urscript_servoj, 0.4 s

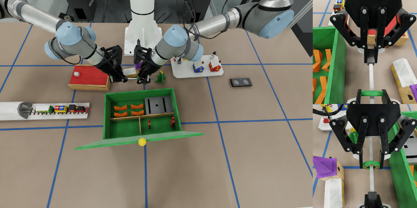R joints 31 -68 100 -51 118 -10, 379 -107 101, 0 47 -88, 100 -1 0, 17. L joints -27 -129 -89 -127 -115 7, 380 -29 100, -1 -50 -87, -100 1 0, 39. Camera 804 7 707, -41 7 -91, 6 100 5
servoj([0.5425, -1.1933, 1.7459, -0.8982, 2.0654, -0.1671]) # right
rq_move(207) # right
servoj([-0.4641, -2.2506, -1.5467, -2.2118, -2.0123, 0.1301]) # left
rq_move(141) # left

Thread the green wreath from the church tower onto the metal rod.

rq_move(255) # right
servoj([-0.4631, -2.2538, -1.5435, -2.2099, -2.0111, 0.1296]) # left
rq_move(94) # left
